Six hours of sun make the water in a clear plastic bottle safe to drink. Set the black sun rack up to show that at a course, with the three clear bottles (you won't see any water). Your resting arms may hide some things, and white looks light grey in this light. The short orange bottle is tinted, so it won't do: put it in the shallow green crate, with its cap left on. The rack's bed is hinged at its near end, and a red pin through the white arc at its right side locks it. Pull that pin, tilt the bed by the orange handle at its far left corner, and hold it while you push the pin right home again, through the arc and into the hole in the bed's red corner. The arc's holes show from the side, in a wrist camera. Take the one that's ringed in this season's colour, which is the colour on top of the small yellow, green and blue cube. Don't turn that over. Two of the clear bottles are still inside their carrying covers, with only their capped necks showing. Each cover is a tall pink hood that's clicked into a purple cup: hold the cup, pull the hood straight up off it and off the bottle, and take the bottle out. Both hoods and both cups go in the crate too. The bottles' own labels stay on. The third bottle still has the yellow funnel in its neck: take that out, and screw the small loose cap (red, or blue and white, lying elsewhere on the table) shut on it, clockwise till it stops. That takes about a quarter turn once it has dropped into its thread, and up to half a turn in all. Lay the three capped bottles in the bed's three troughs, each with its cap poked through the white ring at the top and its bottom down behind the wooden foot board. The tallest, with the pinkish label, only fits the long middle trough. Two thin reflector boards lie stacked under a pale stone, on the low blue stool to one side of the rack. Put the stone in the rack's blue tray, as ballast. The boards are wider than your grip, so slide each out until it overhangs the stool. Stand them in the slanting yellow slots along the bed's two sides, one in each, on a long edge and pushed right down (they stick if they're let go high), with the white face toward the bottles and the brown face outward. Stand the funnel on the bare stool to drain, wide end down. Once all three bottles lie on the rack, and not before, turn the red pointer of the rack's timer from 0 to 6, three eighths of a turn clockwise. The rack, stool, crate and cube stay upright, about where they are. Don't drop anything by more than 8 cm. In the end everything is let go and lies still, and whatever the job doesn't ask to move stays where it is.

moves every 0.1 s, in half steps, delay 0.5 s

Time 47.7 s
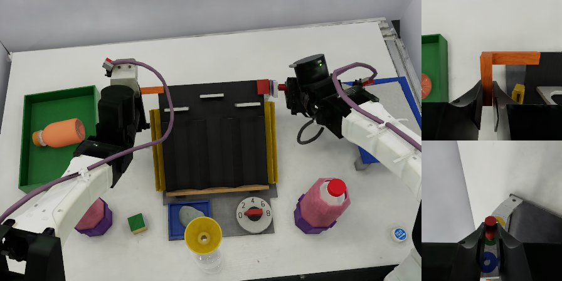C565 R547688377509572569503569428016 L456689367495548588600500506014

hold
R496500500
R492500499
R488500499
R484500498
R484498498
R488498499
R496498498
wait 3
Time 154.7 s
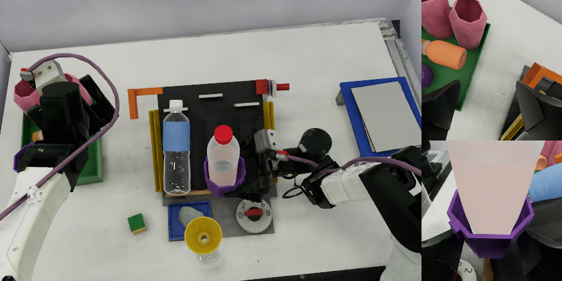C565 R506696323401501488488502599075 L436677353484552584591474533086

L640470425558606502500
L639470417560606502500
L637476413560604502500
L638480409560602504500
L625482420554588503500
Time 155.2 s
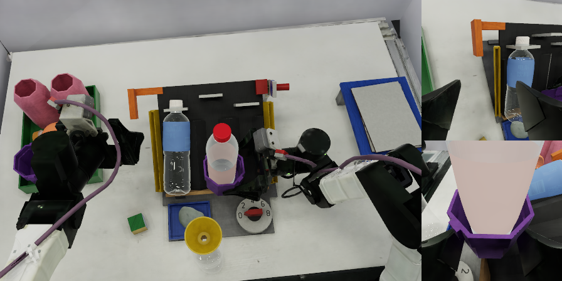C565 R505696324401500490490501599075 L458677340538531587590468472086

L611490435548574503500
L586492460536552502500
L566492482526534501500
L545498496516520500500
L532500503510512499500
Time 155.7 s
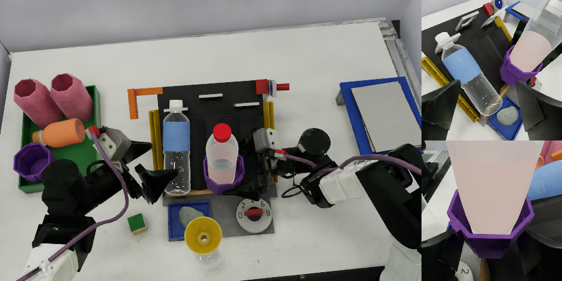C565 R505696324401500490490501599075 L481674325582508557558485420086

L521500508506508499500
L515500508506504501500
L511500509
L509500511
L507500511
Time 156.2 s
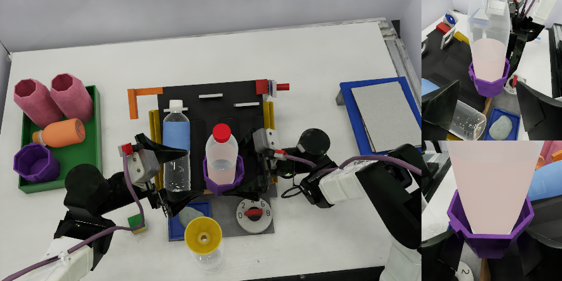C565 R505696324401500489489501599075 L493672319592502539539497408086

L507500511
L507500509
L505498507
L502496504
L500496502
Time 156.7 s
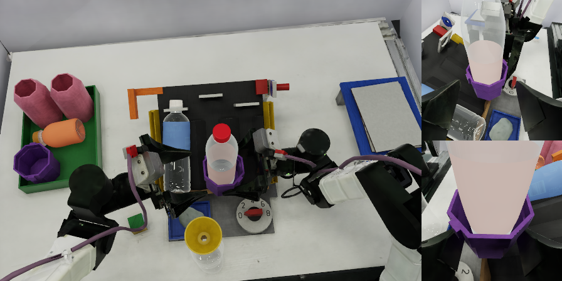C565 R505696324401500489489501599075 L494673319593501537537499407086

hold
hold
hold
hold
L506492503498500496500
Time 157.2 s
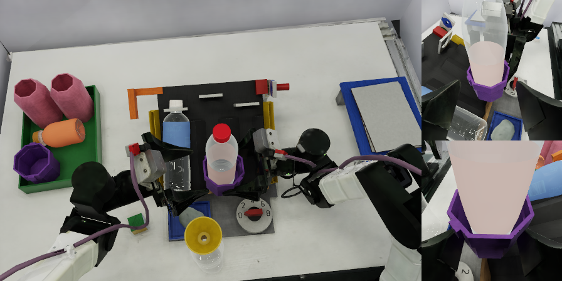C565 R505696324401500489489501599075 L495673320593501537537500407086

L512482505497500492500
L521470510499500490500
L529464513499500488500
L534464517499500488500
L536470520499498490500
L536482520497496494500
L534490519496494496500
L530494519496494496500
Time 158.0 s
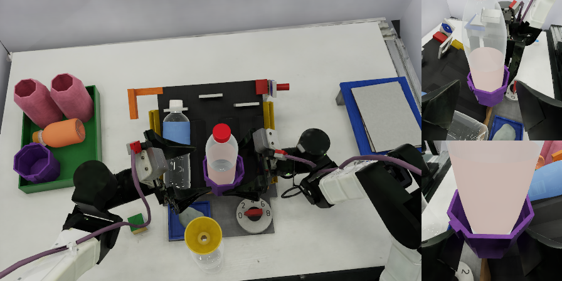C565 R505696324401500489489501599075 L497670321594498535535500406086

L526498519496494498500
L520496518496494498500
L517492514498494498500
L509494511
L503500506
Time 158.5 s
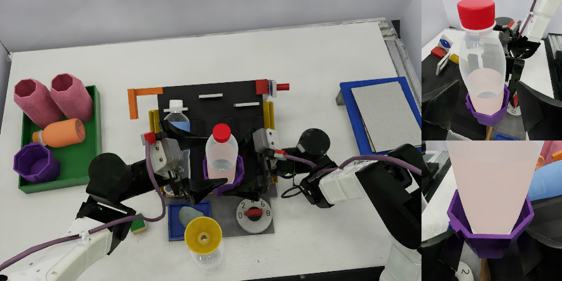C565 R505696324401500489489501599075 L505666323594495534534501406086

L499502506
L500502504
L500502504
L500502504
hold
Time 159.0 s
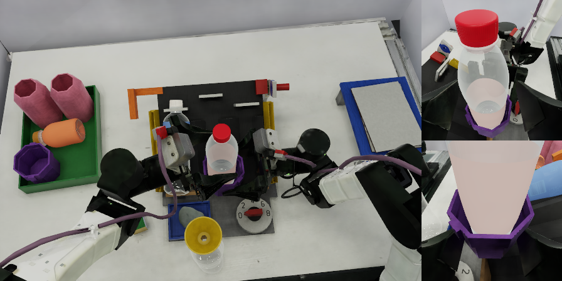C565 R505696324401500489489501599075 L508665325594494535535501406086

hold
hold
L500504498
L500504498
L500504498
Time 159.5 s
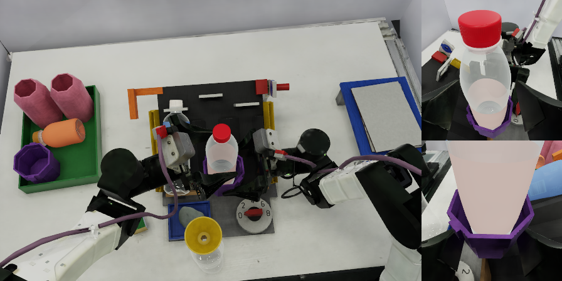C565 R505696324401500489489502599075 L508665326593494536536501407086

hold
L500502498498502500460
L500502498498502500460
L500502500500502500460
L500502500500502500460
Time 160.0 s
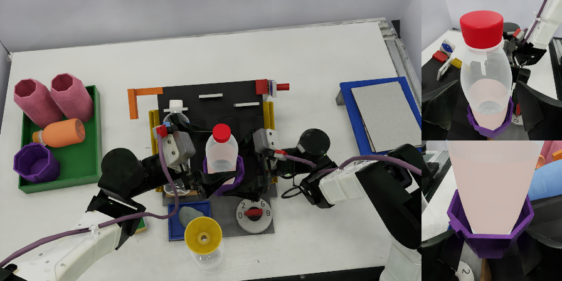C565 R505696324401500489489502599075 L508665326593494537537500407086

L500500500500500500460
L500500500500500500460
hold
hold
hold
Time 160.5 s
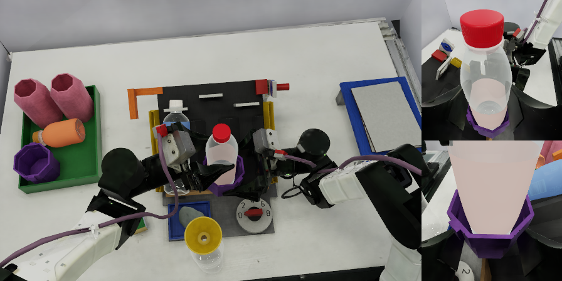C565 R505696324401501489489502599075 L508666326593494537537499407053

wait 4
L498480498502500498490
L498460498
L496428498
L494400495
L493386493
L493394491
L495428491
L497458494492500503490
L496478496489500505490
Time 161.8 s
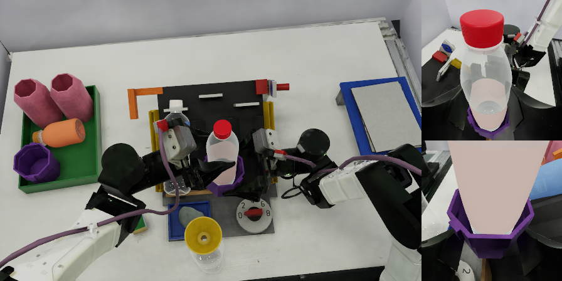C565 R505696324401501489489502599075 L509662327593495537537498407053

L496484496492500503490
L497486494
L497488494
L495488493
L495486493
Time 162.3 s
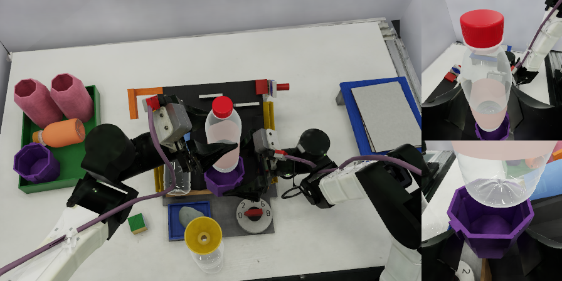C565 R505696324401500489489502599075 L509644327593492536537501407053

L495484493
L495482493
L495482493
L497484494
L498490498
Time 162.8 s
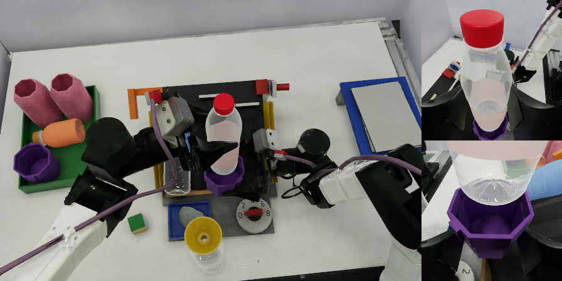C565 R505696324401500489489502599075 L509644327593495537537498407053

hold
hold
L500504502
L500504502
L500504502
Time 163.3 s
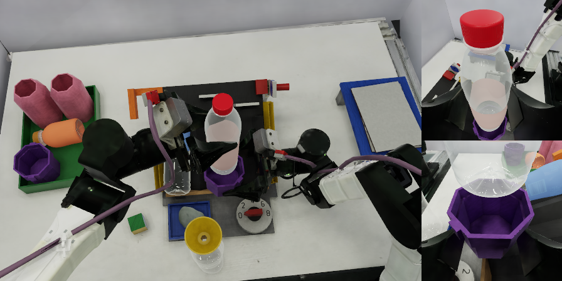C565 R505696324401500489489502599075 L508642326593494536536499407053

L500504502
L500504502
L500504502
L500504502
L500504502
L500504502
L500504502
L500504502
L500504502
L500504502
L500504502
R515502487
R533504473496500498490
R557508453494500495490
R572510443491500493490
R584510442490504495490
R590510443490506495490
R595508455490510495490 L503508506490496501490
R595496469492516497490 L509516513480492502490
R589480511496528500490 L510528523461482506490
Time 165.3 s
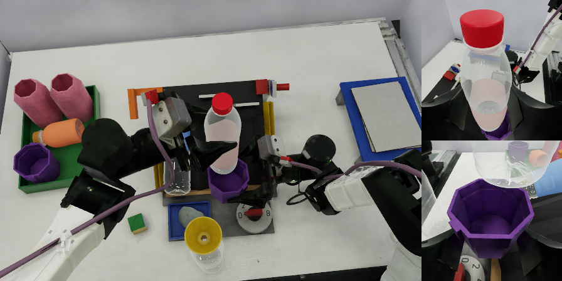C565 R511696318401501489490504599075 L508642326593494536536499407053

R582474540494538499490 L511534531449472511490
R568466569494544499490 L510546539434458518490
R556462582492546499490 L508560541423450523490
R546468581490544499490 L502578542417440530490
R542468587490544501490 L494594542414432536490
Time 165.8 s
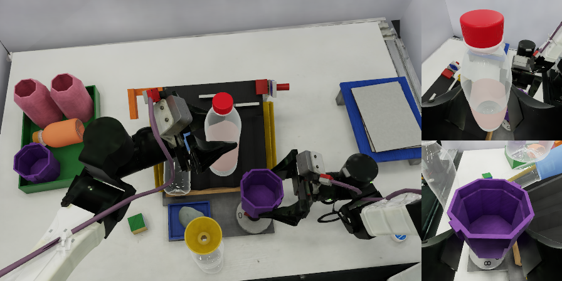C565 R526693312400502498499505600075 L508643327593496538537495407053

R537482574488538501490 L485604533415428542490
R532492561488532501490 L475608526419424548490
R526498547488526501490 L466612515424424553490
R520498538490520501490 L459612506430424557490
R515500532492516499490 L453614491438430560490
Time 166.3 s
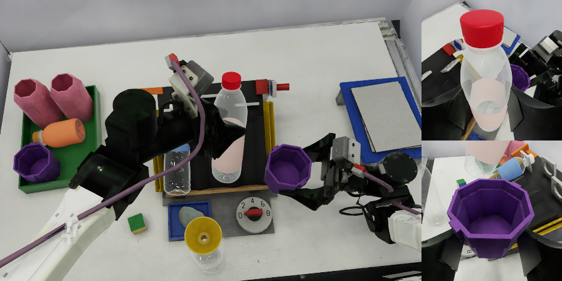C565 R537682322402499522522497598075 L512648335581522554559468426053

R513500527492512499490 L448612481446436563490
R512502523492510499490 L441606464452450562490
R512502521494508499490 L436598452458460560490
R512504521494508499490 L439586462469474549490
R510502521496508500490 L446576481478484540490
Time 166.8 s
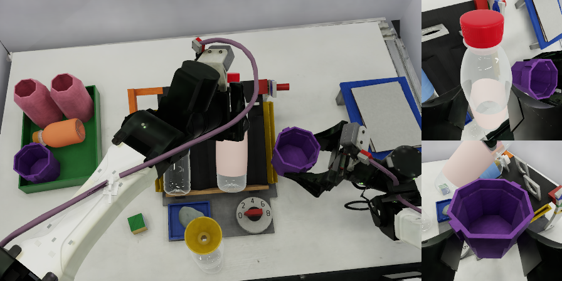C565 R541680329406499534534499594075 L512664342544566560590465473053

R508502517496508500490 L464562500487492525490
R505506511496504500490 L478554516494496516490
R503508506 L484544523499498510490
R502506504 L485538529501498508490
R500506502 L487530527503498508490
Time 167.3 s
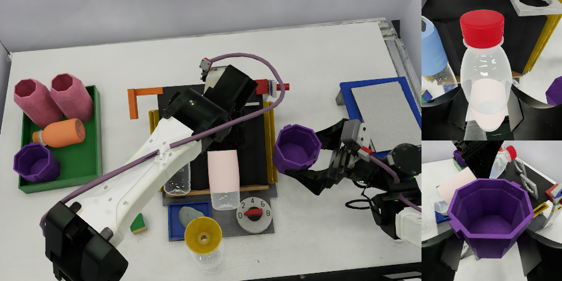C565 R541679330407500537537500593075 L505684339506589545600492503053

L490528519503500508490
L491518511503500508490
L491508509503502506490
L489508505503502508490
L487508505503502508490
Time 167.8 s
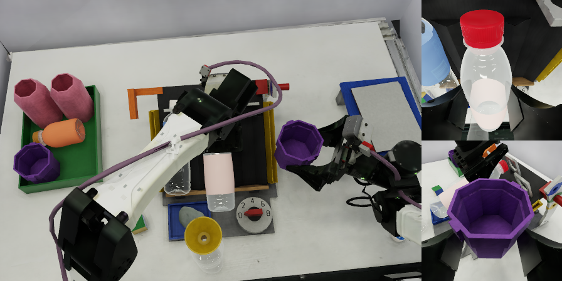C565 R542680332408500539539502592075 L503693342500592540600497506053

L488508503503502508490
L488508503503502508490
L488508501501502508490
L490506499501500506490
L494502499
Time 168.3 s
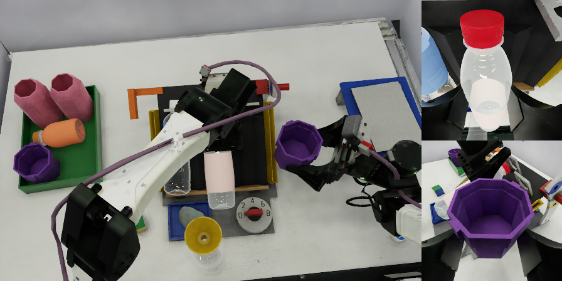C565 R542680332408501539539502592075 L504694343500591541600497506053

L496502498
hold
L502496500
L502494500
L502494498
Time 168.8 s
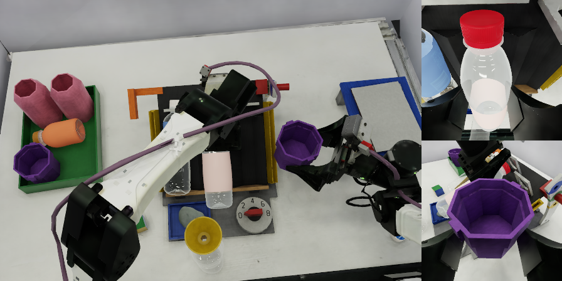C565 R542680332408501539539502592075 L502695344498591542600500506053

L502496498
L502496500
L502496500
L502496498
L502496498
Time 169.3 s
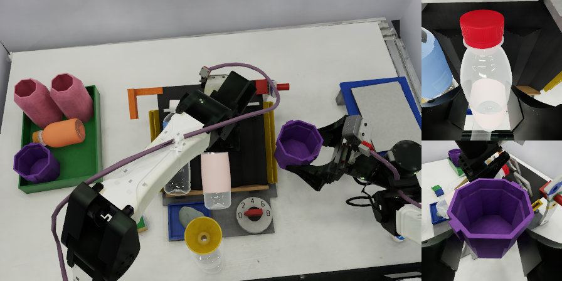C565 R542680332408500539539501592075 L502696344497591542600501506052

L502496498
L502496500
L502496498
L502496500
L502496500
L502496500
L501490506
L501486514
L500484518
L500488522
L495502514494500501490
L491516507491500505490
L491522505491500505490
L493520505492500503490
L494518503494500503490
L496518504494500503490
L496516504494500501490
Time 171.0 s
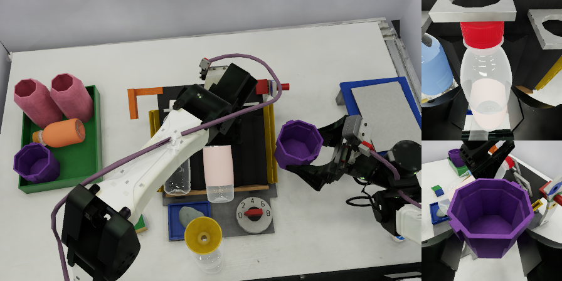C565 R542680332408500539539501592075 L503691346499590544600499506052

L498510502
hold
L502498496
L504498496
L502498498
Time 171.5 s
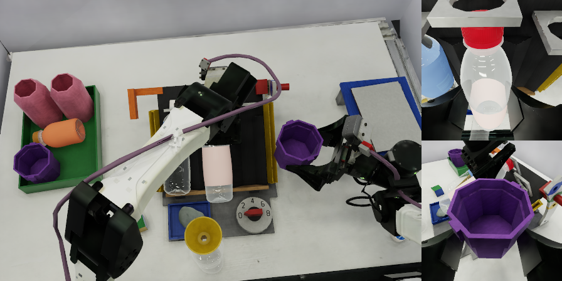C565 R542680332408500539539501592075 L502693347497590543600500507052

hold
hold
hold
L502496502
L501494508
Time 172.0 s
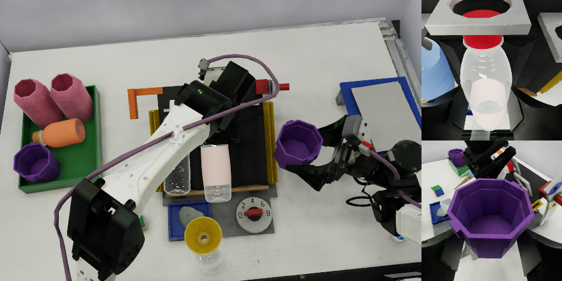C565 R542680332408500539539501592075 L502694347497591541600500507052

L501494512
L498496516
L498496522
L498494524
L498494524
L498496522
L498496522
L496498520
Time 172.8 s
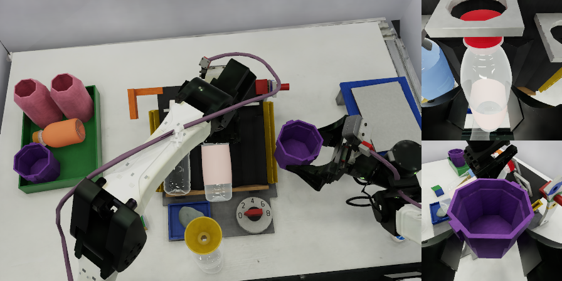C565 R542680332408500539539501592075 L502693348497591541600500506052

L496498518
L497500512
L497504506
L496508502
L496508502
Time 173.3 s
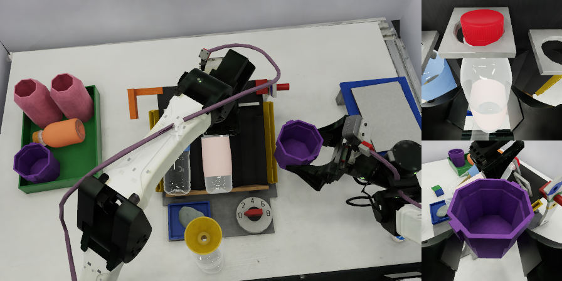C565 R542680332408500539539501592075 L502691352498591541600500506052

L496508504
L496508502
L496508502
L496506502
L498506502
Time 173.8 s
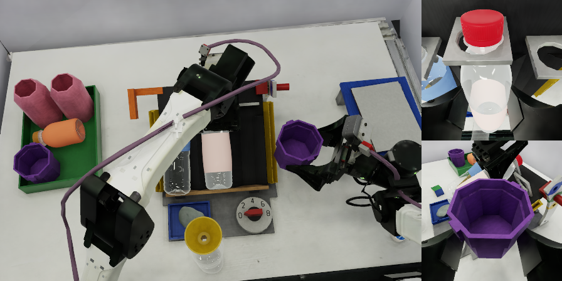C565 R542680332408500539539501592075 L502690353498591542600499506052

L498506500
L500506500
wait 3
L502502500504502502490
L502502502508502503490
L502504504512502503490
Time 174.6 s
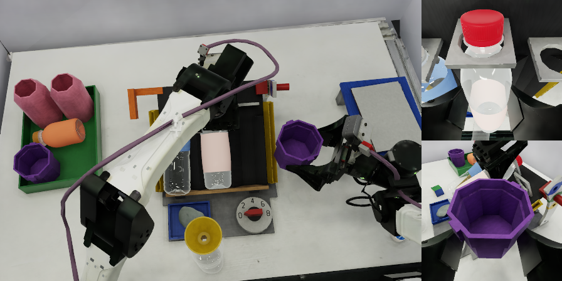C565 R542680332408500539539501592075 L502691353498591541600500506052

L503492506516502502490
L501478506520500500490
L501470506522500500490
L499468506522500500490
L499468506524500500490
L499470506524498502490
L499472506524498502490
L499476506522498502490
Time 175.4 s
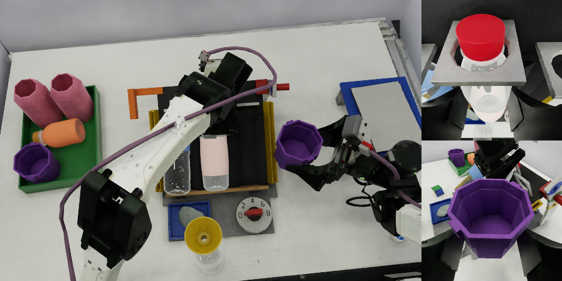C565 R542680332408500539539501592075 L501696354497590544600501506053

L498478504522498502490
L498480504520498502490
L498482502520498502490
L498482502516498504490
L498484502512498503490
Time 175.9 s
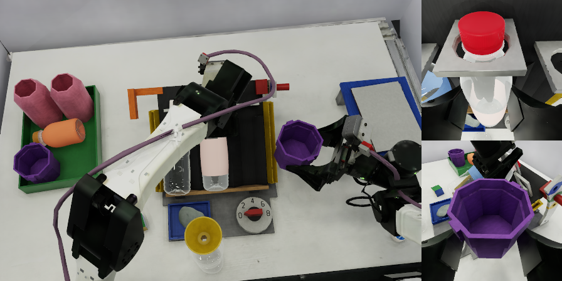C565 R542680332408500539539502592075 L501696354497587550600500506052

L498484502508498503514
L498484502508498503514
L498484502508498503513
L498484502508498503500
L496484502506498503500
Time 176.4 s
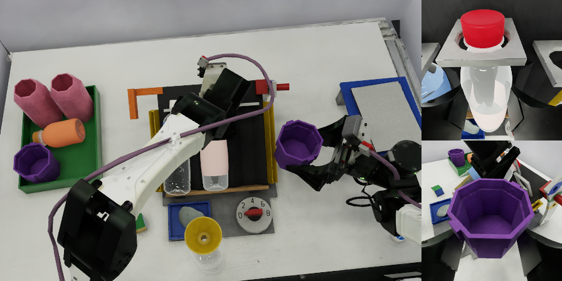C565 R542680332408500539539502592075 L501696354497583556600500505052

L496484502506498503500
L496484502
L498486502
L498486502
L500488500
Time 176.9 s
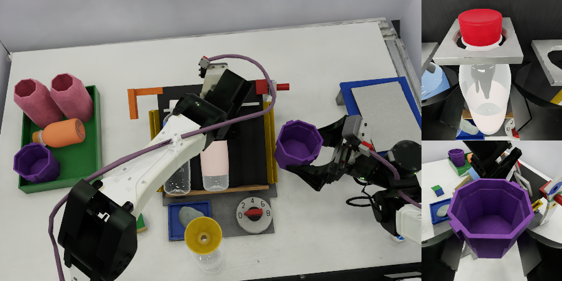C565 R542680332408500539539502592075 L501696354496582557600501505065

L502492500
L505476488500500496500
L506464479
L506442458
L508424440
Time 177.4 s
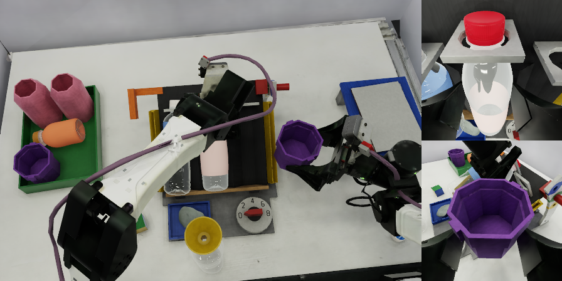C565 R542680332408500539539502592075 L500695355494581559600502507065

R481500490500492500490 L503406426
R462500480502484500490 L498394419
R428498461502470500490 L466384414494494495467
R397496446504458500490 L437378409490490497467
R368486437508450503490 L417390407488490499476
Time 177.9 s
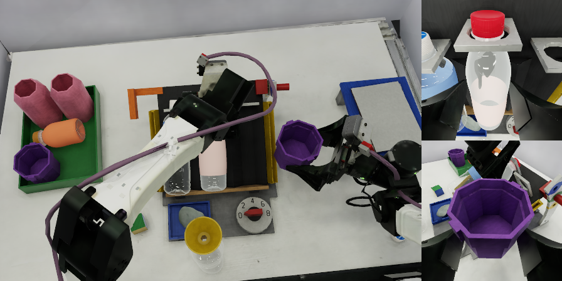C565 R542680332408500539539502592075 L500690352495580560600502506065

R351476439514446503490 L413402409488492499500
R339468458516450506490 L414446417486492503500
R334466475517456508490 L421480428481494504500
R354472510511472507490 L450516453484496502500
R374478534507486507490 L475546471486498503500
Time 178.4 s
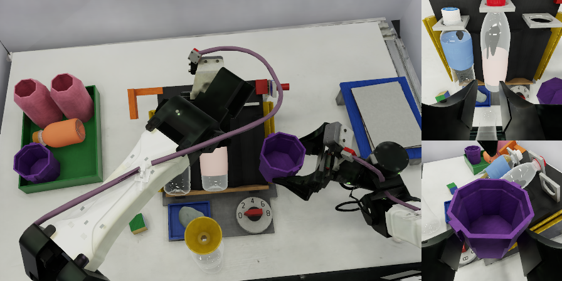C565 R529684323402503521521506598075 L496665337497579561600500505032

R411472545507498509490 L495554487486498501500
R433470544507502509490 L508546499490500499500
R455466532507504509490 L515526508494500495500
R463464525509502509490 L515516510497500494500
R472466517507502509490 L513512507497500494500
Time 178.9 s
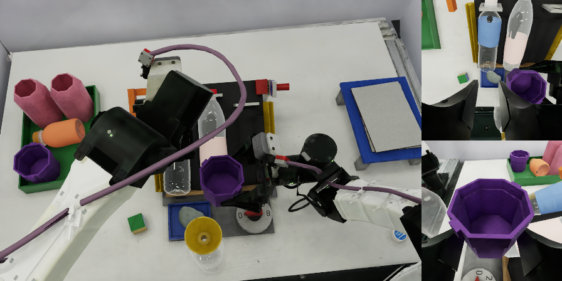C565 R500685316401503489490506599075 L481655325494580560600501510032

R479470512507502507490 L514512505497500494500
R483472510505502507490 L512512503496500496500
R483472508505502507490 L512514503494500495500
R483472508505502507490 L512512503494500495500
R483472508505502507490 L510512503496500496500
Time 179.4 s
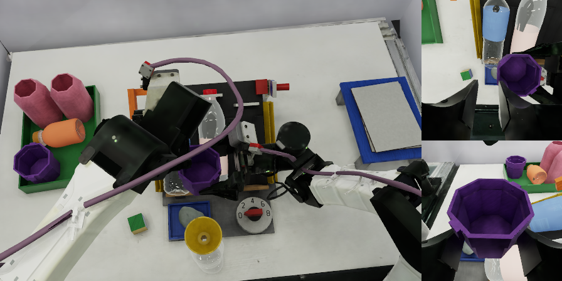C565 R493684321401501490490504599075 L480659324492581558599503510032

R487474509505500507490 L508510505
R491482505504500504490 L506510505
R498492504 L502508504
L502508502
L500506502
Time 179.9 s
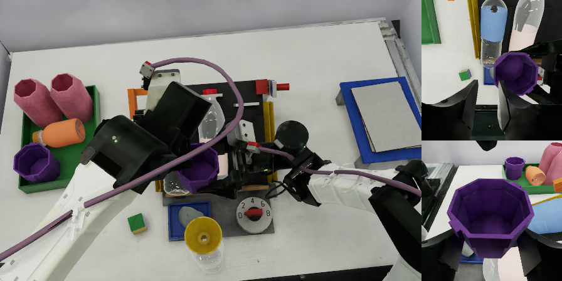C565 R491683322400501490490503599075 L481659324494581558600501509032

hold
hold
hold
hold
L498512502498500504500
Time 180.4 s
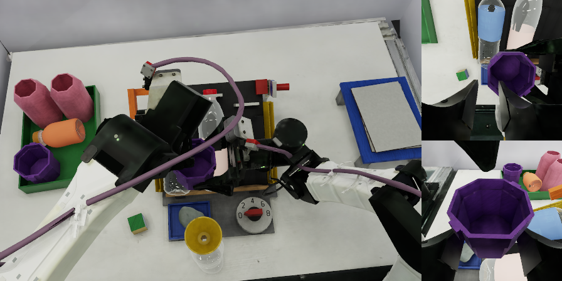C565 R490681323400499490490501600075 L482660324495582557600500510032

L498524504495500506500
L498534504
L498536504500500504500
L500530504
L502520504
L501506506506502497500
L502498504508502497500
L500488502508502497500
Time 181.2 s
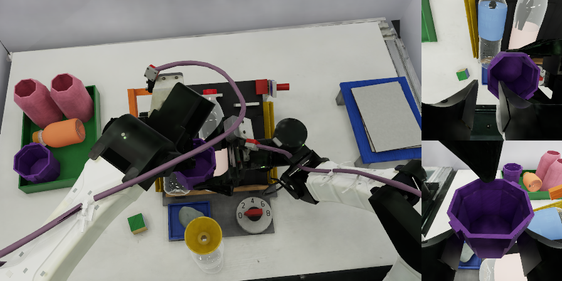C565 R490681323400499490490501600075 L482666324492584554599503510032

L498482500508502497500
L498478500506502497500
L496478498506502497500
L496478496506502497500
L496478496506502497500
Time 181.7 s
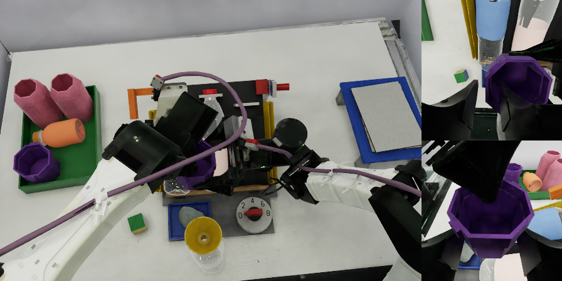C565 R490681323400499490490501600075 L482672325491584553599504510032

L494480495
L496488498
hold
L500506500
L500506500
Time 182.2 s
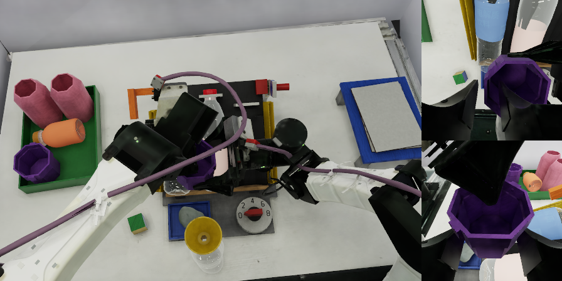C565 R490681323400499490490501600075 L482672325492584554599503510032

L500506500
L502504502
L502504502
hold
hold
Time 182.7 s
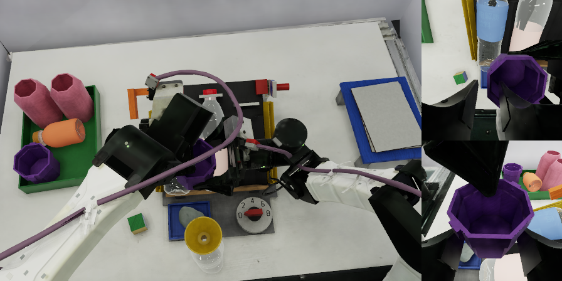C565 R490681323400499490490501600075 L482669325494582557600501510032

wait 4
L502502500498500502468
L500500500500500500468
L500498500500500500479
L496496498500498502495
L496496500500498502495
L496496500500498502495
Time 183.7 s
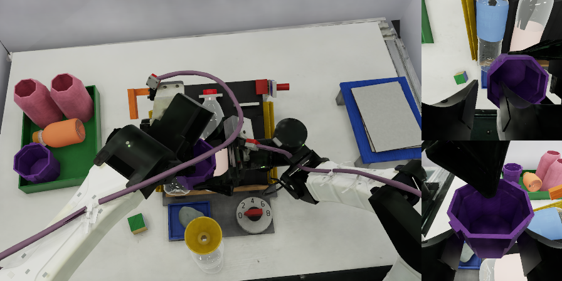C565 R490681323400499490490501600075 L482670325493583556600502509027

L496496498
L496496500
L496496500
L496496500
L496496500
L496496500
L496498500
L496498498
L496498500
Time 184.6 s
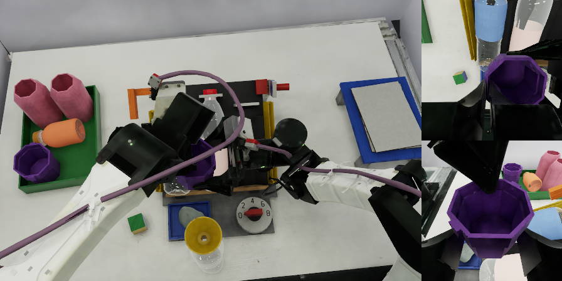C565 R490681323400499490490502600075 L482670325494583555600501509006

L496498500
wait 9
R500500500500500500514
R500500500500500500512
R500500500500500500512
L506498501
L514498501501504492495
L516498502501504492495
